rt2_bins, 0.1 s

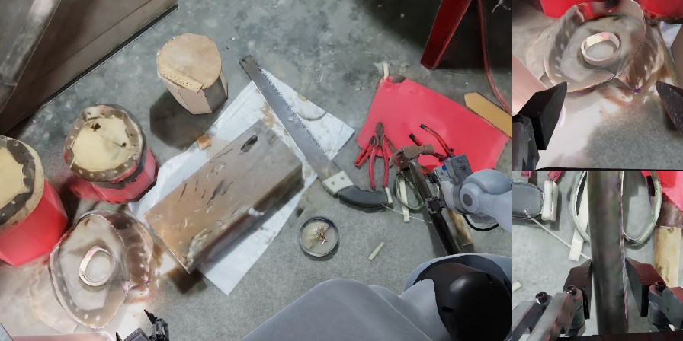R 145 -546 97, 19 -6 -98, -27 -96 1, 30. L 309 212 197, 79 7 -60, 9 -100 0, 74. Camera 88 35 1452, 27 -19 -95, -57 -82 0

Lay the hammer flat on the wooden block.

0 133 137 133 128 128 129 255 128 128 128 128 128 128 67
